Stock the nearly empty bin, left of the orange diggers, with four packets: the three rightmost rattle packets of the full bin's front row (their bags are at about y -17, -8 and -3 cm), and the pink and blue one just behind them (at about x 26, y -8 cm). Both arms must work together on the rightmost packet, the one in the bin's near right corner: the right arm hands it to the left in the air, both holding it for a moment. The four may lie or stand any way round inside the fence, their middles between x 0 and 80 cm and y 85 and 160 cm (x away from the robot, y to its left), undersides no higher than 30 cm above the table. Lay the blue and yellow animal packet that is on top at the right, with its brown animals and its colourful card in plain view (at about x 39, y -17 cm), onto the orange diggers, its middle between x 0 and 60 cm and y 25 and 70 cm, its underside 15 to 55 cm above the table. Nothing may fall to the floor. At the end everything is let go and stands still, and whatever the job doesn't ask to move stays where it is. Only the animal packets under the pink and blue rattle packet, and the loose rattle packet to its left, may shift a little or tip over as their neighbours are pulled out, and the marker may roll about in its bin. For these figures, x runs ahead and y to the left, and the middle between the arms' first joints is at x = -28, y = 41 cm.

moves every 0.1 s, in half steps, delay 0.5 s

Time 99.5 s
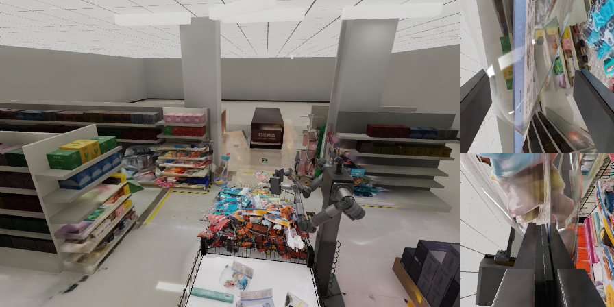C520 R604762766423500436502600498000e708824795 L577757728419519556509597479044e647796627

hold
hold
R500500500500500500540
R500500500500500500540
R500500500502500500523
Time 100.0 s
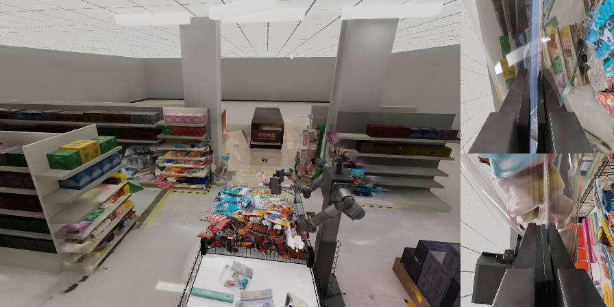C520 R604762765423501436502600499000e708824795 L577757727419520556510597479002e648797628

hold
hold
hold
R509502509
R516500516
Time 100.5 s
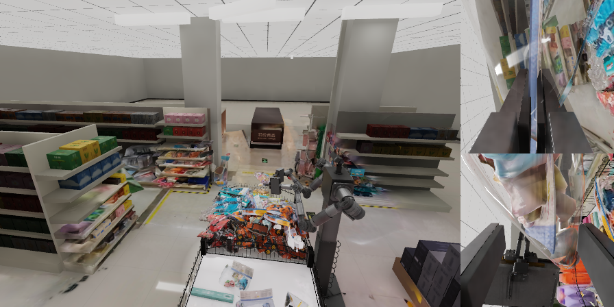C520 R604762765424501436503600498040e709824795 L577757727419520556509597478002e648797628

R517500518
R516502516
R514502512
R509494509500500500488
R505488505500500500488
R503486506500500500495
R505486503
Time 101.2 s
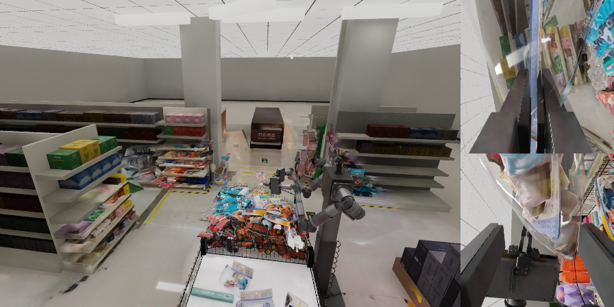C520 R608761768424500435502600498040e709824797 L577757727419520556509597479002e648797628

R505488503
R503490504
R503490504 Le507506505
R502490502 Le507506507
R502492502
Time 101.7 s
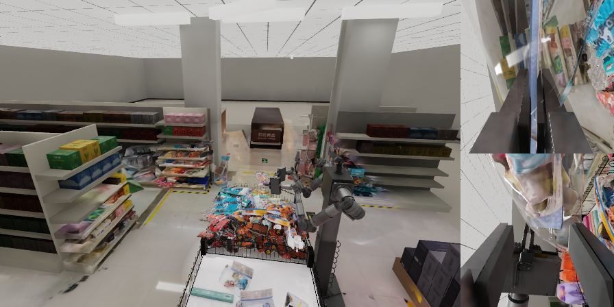C520 R610760769424501435503600498030e709824798 L577757727419520556509597479002e648797628

R502494502
R502494502
R500494502
R500494502
R502494502
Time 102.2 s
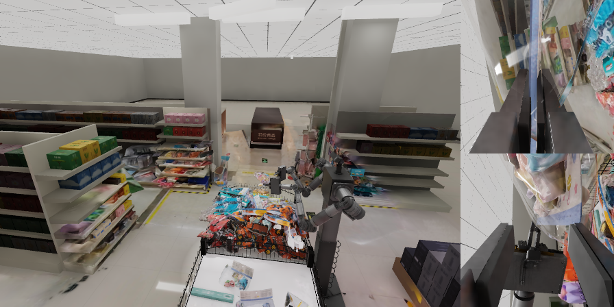C520 R610757770424500435503600498030e707823799 L577757728419520556510597479002e649798629

R502496502
R500496502
R500496502
R502494502
R502496502
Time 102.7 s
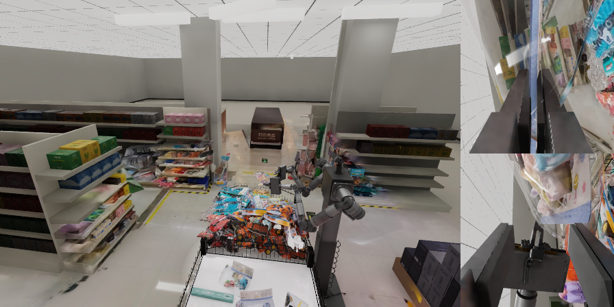C520 R611755770424500435503600498030e706823800 L577757727419520556509597478002e649798629

R500496502
R500496502
R502494502
R502496502
hold
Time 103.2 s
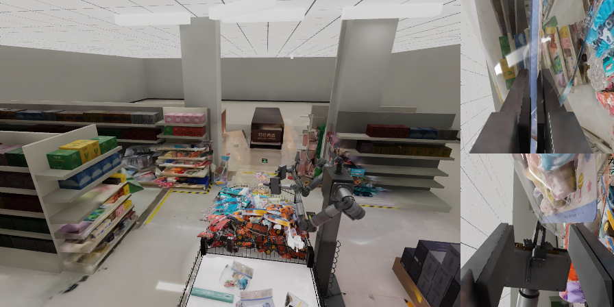C520 R611754770424500435503600498030e705822800 L577757727419520556509597478002e649798629

hold
hold
hold
L492508489502500498498e503506492
L468530458507496493498e508520469
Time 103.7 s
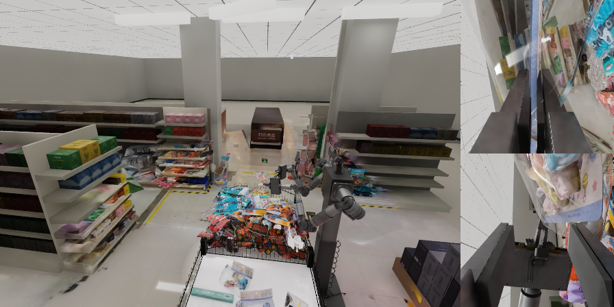C520 R612753771424501435503600498030e705822801 L577757727419520556509597478002e650799627

L439556414512490486498e517536439
L418582366516486482498e529550411
L410594323517482481498e542558387
L408598283520478483498e558556368
L417588251523474489498e570550354
L436568230520472495498e581536351
L460542225516472500499e586520352
L482514236513474506499e587504360
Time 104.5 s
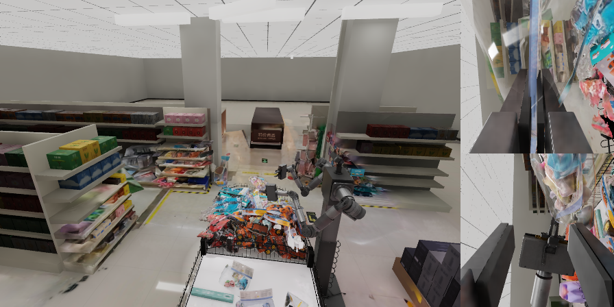C520 R612753771424501435503600498030e704822801 L561771702417523552522597493002e656807610

L499484260508476511499e583492373
L513464298504480514499e573482392
L520452344500488514499e562478414
L520460388500492512499e545480437
L515472435499494508499e529486461
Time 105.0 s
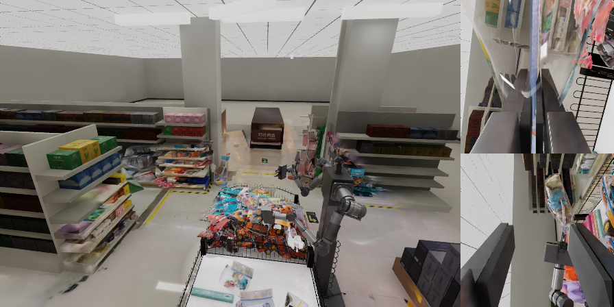C520 R612753771424501435503600498030e704822801 L547782629407514534521596519001e676815574

L506494475e510494484
L501500496
hold
hold
hold
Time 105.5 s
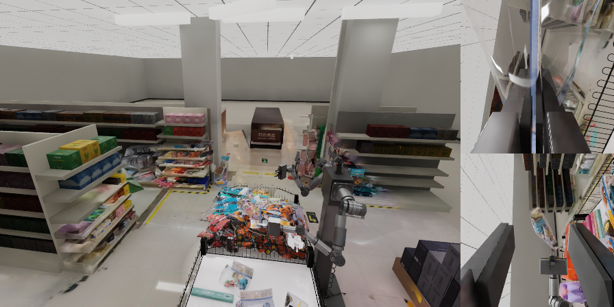C520 R612753771424501435503600498030e704822801 L551772597403503525509597522001e689812555

L503524493501500496499e510502497
L510592474500498484499e537508491
L529676449496494470499e572514483
L558742425494492460499e606516478
L592780408495492454499e626508476
L626788395495490450499e633496472
L652766389493488451499e629484473
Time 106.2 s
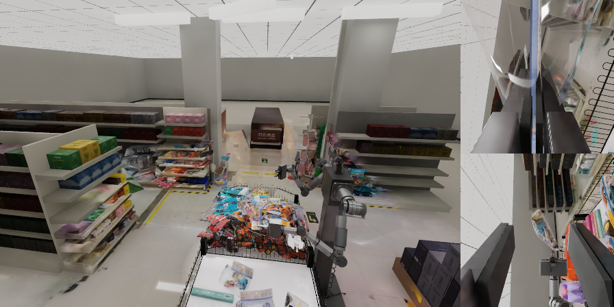C520 R612753771424501435503600498030e704822801 L552779595403507525513597522001e696812553

L657722396492490457499e616476477
L639666417493492467499e590476483
L591598446497494480499e557482490
L539540478499498492499e521492495
L509508495
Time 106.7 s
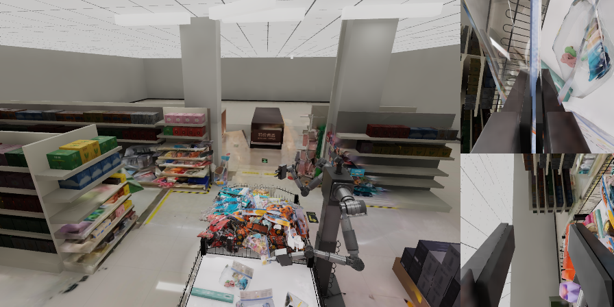C520 R612753771424501435503600498030e704822801 L577847571413546516548585521001e721813547

hold
hold
hold
R496506503e502502502
R492522511506500499500e507504509
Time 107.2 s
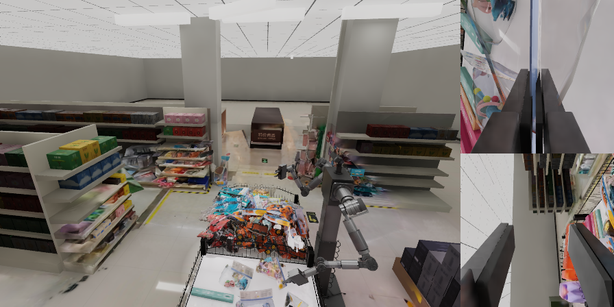C520 R612753771424501435503600498030e705822801 L597871559421560511561577520001e737809544

R485544524512500498500e511506521
R481566537516498498500e518508530
R479586550518498495500e524510539
R479600562521498495500e529510546
R482616571523496493500e534510554
R488624583523496493500e539508559
R495630594525496494500e543506562
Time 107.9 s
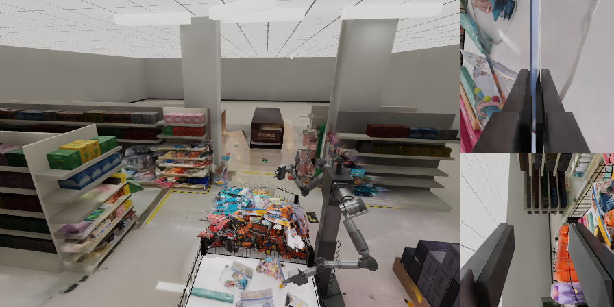C520 R609761775424506435502600506030e707823805 L597871559421560511561577520001e737809544

R505634602525494494500e546504564
R516632607525494494500e546500564
R526628611523494495500e550498563
R535624614521494495500e552494563
R540612611520496495500e549492560
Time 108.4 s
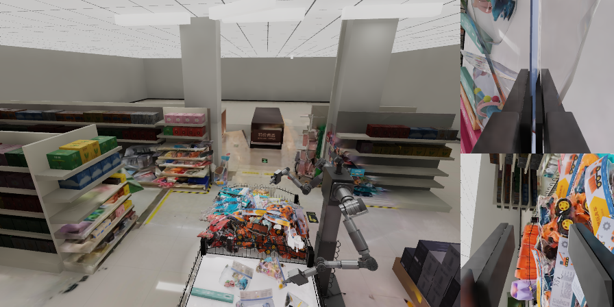C520 R605791795427523435505596529030e715825819 L597871559421560511561577520001e737809544

R546602608518496497500e547488556
R549588600516494498500e544486552
R550576592516496498500e537486547
R546562580514498498500e534486538
R539548563510498499500e527488530
